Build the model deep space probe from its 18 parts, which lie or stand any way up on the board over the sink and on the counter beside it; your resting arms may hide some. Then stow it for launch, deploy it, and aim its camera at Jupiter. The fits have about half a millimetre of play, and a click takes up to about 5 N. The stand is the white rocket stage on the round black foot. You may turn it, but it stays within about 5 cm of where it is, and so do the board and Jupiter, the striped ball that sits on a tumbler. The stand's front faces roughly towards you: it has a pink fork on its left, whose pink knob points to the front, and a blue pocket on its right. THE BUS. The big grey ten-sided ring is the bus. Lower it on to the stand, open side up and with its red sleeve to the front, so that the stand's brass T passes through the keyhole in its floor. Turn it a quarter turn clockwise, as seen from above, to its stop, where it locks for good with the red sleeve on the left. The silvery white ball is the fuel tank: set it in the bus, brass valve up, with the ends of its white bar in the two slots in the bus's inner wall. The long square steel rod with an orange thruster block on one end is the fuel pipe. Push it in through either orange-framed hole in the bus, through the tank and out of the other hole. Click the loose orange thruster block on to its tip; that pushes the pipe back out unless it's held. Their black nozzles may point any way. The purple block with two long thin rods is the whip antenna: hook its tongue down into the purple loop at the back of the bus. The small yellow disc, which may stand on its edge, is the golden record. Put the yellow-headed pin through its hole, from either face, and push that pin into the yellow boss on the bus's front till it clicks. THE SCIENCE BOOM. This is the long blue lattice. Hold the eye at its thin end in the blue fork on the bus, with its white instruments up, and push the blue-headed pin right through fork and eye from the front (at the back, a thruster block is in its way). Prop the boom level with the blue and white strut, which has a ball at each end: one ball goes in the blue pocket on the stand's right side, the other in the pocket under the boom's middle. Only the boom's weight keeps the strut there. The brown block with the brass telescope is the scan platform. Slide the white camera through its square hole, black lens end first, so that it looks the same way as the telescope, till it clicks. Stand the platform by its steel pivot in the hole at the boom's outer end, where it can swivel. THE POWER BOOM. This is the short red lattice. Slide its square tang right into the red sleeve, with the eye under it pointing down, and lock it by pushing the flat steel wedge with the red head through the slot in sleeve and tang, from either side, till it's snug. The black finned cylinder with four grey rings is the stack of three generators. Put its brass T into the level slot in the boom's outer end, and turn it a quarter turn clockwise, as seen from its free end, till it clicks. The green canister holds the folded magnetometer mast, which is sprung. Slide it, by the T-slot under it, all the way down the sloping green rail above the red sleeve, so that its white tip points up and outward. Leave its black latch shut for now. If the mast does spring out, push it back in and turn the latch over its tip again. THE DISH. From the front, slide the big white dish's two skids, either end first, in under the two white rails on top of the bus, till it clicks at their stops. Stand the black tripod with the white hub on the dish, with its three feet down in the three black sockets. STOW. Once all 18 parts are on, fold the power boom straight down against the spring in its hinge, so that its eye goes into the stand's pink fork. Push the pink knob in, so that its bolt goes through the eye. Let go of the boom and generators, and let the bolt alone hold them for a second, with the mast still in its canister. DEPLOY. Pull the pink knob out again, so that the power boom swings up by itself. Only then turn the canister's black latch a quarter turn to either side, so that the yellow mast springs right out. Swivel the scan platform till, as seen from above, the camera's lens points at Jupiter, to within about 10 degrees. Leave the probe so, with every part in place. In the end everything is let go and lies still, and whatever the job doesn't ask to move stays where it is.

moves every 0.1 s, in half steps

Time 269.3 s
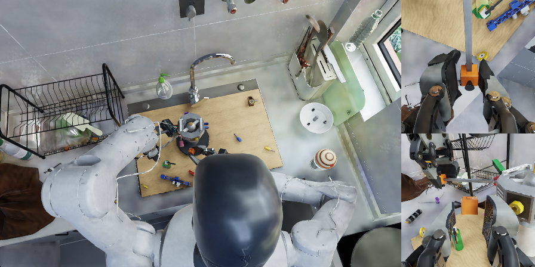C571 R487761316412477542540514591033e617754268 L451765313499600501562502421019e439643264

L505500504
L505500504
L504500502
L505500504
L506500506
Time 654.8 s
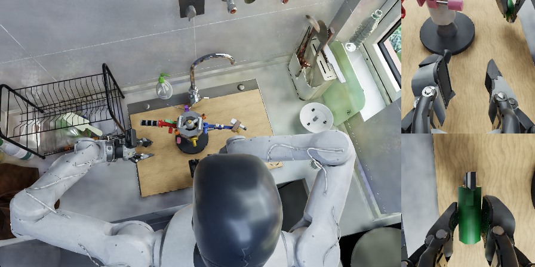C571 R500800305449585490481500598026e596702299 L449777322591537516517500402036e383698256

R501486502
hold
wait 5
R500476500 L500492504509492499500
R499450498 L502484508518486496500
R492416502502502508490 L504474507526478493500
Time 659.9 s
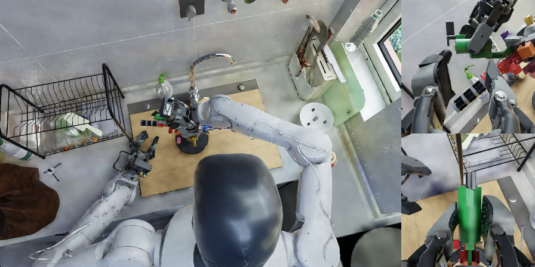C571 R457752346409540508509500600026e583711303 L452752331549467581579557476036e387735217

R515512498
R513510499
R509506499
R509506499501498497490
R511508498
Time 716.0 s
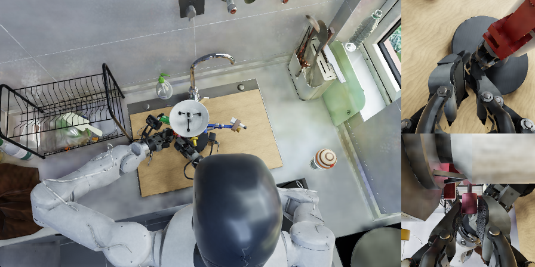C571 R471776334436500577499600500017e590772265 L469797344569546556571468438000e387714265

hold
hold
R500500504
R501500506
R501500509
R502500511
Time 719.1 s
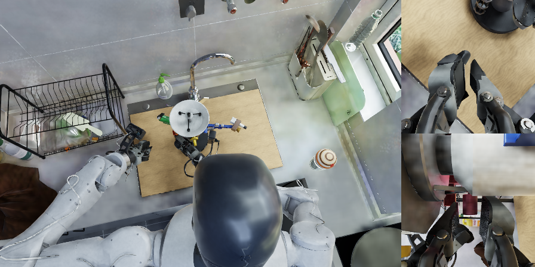C571 R472776336436499577499600500024e590772266 L446774323541575553586488451000e380706228

L503432498501496537500
L524434516505500539500
L534436528506500543500
L544436534507502545500
L548438536507502545500
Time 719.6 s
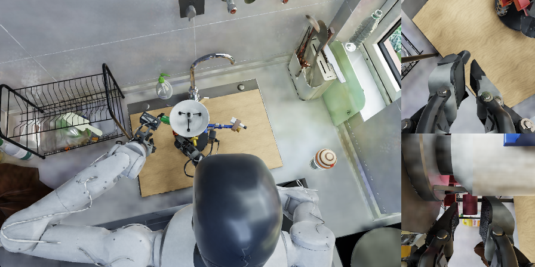C571 R472776336436499577499600500024e590772266 L450760328506583555586524455000e382701248

L547442534506502543500
L544444537505500542500
L540444539505500542500
L538448535505500542500e601384591
L533454531505500535500e603370556
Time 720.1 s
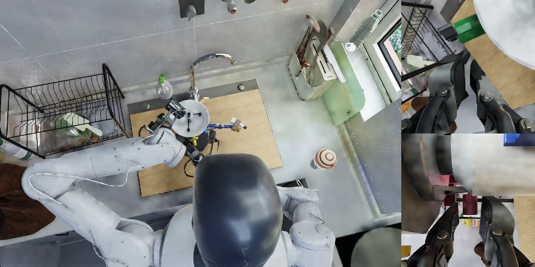C571 R472776336436499577499600500024e590772266 L459747336475578557572554457000e400685278

L521454530505498535500
L511474517504498518500
L506492506501500506500
hold
hold
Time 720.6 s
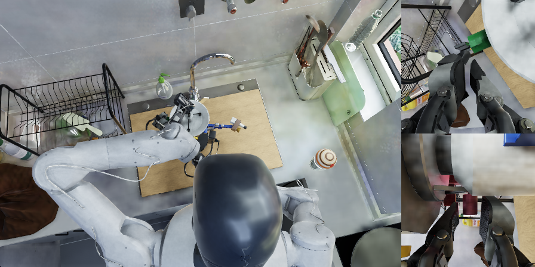C571 R472776336436499577499600500024e590772266 L461742339465574558565563458000e411672282

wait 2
R504500495
R508500490
R506500491
R502500496
hold
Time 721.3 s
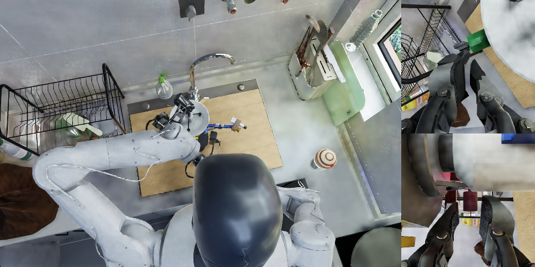C571 R473776335436500576499600500024e591772265 L461742339465574558565563458000e411672282

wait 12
R497500502
R493500507
R494500506
R498498504
hold
hold
hold
hold
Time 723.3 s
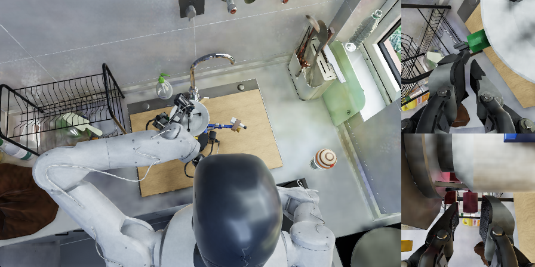C571 R472776336436500577499600500024e590772266 L461742339465574558565563458000e411672282

R499500503501500502475
R499500503500500500475
R500500500500500500484
R500500500500500500484
R500498500500500500484
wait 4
R500500496
R499500491
R499498487
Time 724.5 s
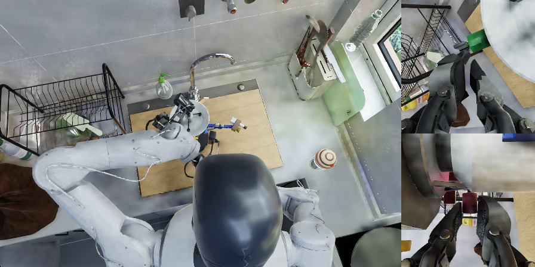C571 R472776335436500577499600500017e590772265 L461742339465574558565563458000e411672282

R498498482
R498498485
R498498485
R498498482
R498498485
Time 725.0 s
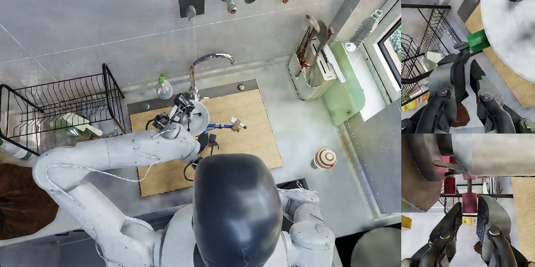C571 R472776332436500577499600500017e591772264 L461742339465574558565563458000e411672282

R499498491
R500498496
R500498496
R500498496
R500498496
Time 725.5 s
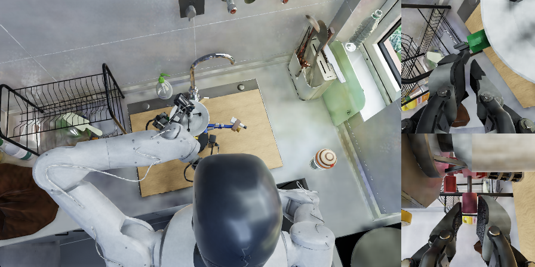C571 R472776332436500577499600500017e591772264 L461742339465574558565563458000e411672282

hold
hold
hold
R500500500501500502514
R500500500501500502509
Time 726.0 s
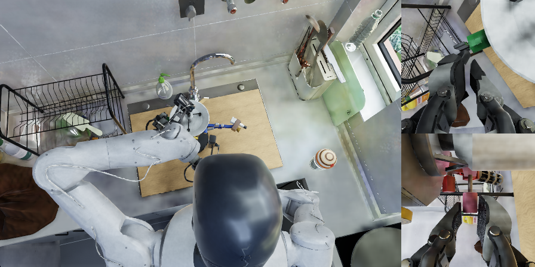C571 R472776331436499576499600500018e591772264 L461742339465574558565563458000e411672282

R500500500500500500506
hold
R500504500
R501504502
R501506502
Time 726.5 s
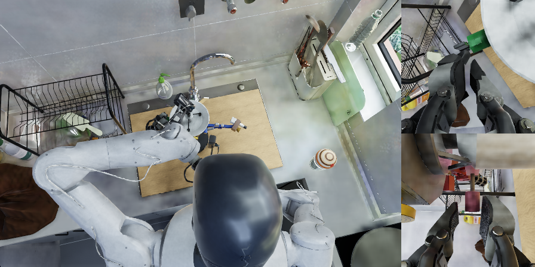C571 R471775331435499576499600501025e591772264 L461742339465574558565563458000e411672282

R501504502
R501504502
R501504502
R501504502
R501504502
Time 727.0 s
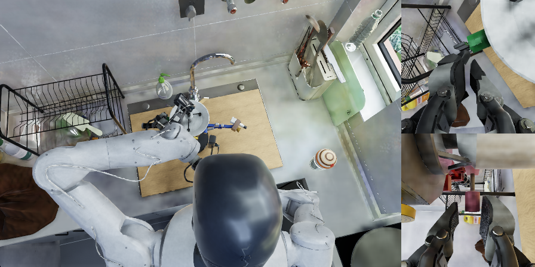C571 R471775331435499576499600501025e591772264 L461742339465574558565563458000e411672282

R501504502
hold
R512502488
R520502476
R531502462
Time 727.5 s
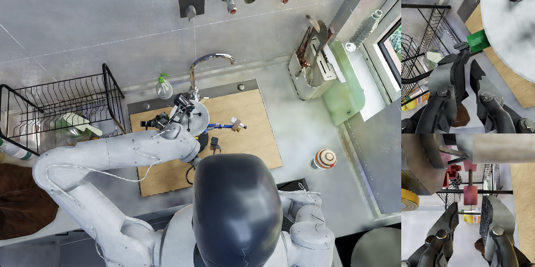C571 R474776328436499577499600500025e594772262 L461742339465574558565563458000e411672282

R538500458
R524500474
R508500490
hold
hold
hold
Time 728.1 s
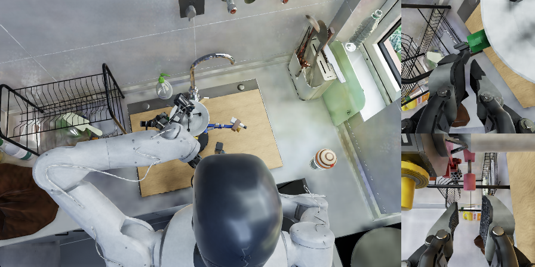C571 R478776324436499576499600500025e598772260 L461742339465574558565563458000e411672282

hold
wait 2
L496508509
L494514518502498499500
L494512513
L503500512e515472493
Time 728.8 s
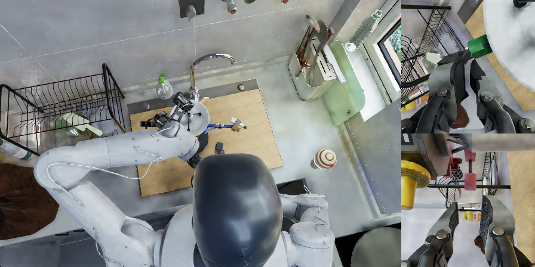C571 R478776324436499576499600500025e598772260 L460744341465574558566563459000e411673283

L508492516e524462493
L504486518
L503494517
L503498517499500498500
L503500517e523472495
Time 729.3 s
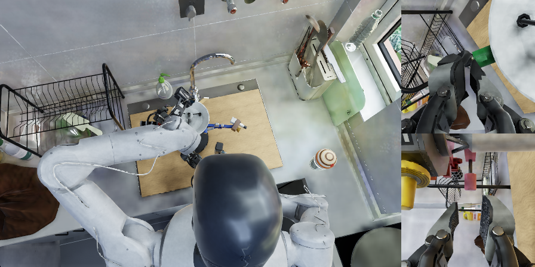C571 R478776324436499576499600500025e598772260 L462743345466575557566562459000e415668282

L504500514499498498500e528464492
L497496514
L497500514
L497502511498500501500
L499504510e517482497
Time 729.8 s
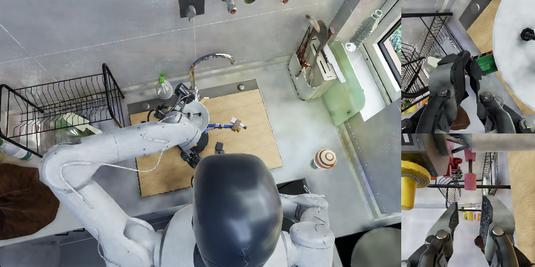C571 R478776324436499576499600500025e598772260 L462743348465575556567562458000e418665282

L498504508e520480495
L495500510
L497500507
L499504506
L498506504
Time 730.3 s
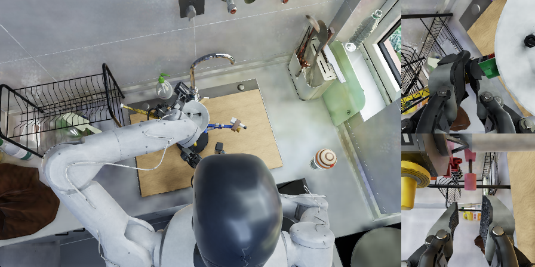C571 R478776324436499576499600500025e598772260 L462744349465575556567562459000e421662281

L496506505e512490497
L497506507e514488496
L494506506498498501500
L491508505
L491508505
